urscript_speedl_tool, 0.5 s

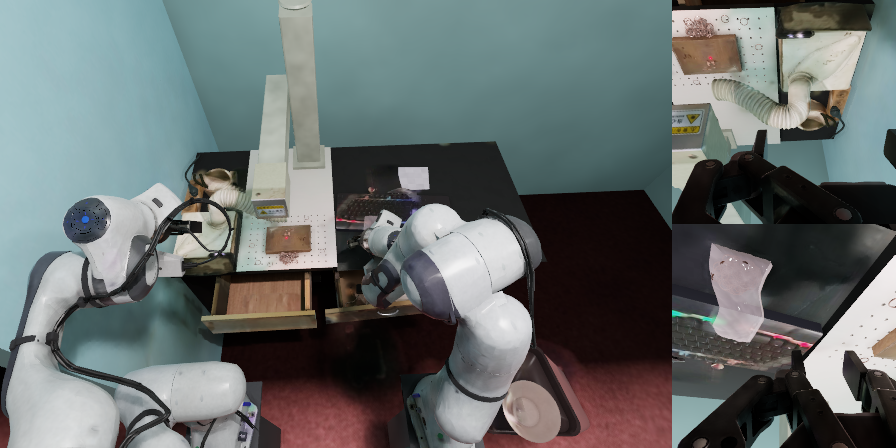R 81 1021 635, -20 80 56, -94 0 -34, 35. L -389 725 477, -5 85 52, -100 -4 -3, 88. Camera 1150, 0 83 56, 100 0 0

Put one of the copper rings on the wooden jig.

speedl(in_tool([0.008, 0.110, 0.093, 0.07, -0.05, 0.08]), a=5) # right
rq_move(154) # right
speedl(in_tool([0.000, 0.000, 0.000, 0.00, 0.00, 0.00]), a=5) # left
rq_move(0) # left
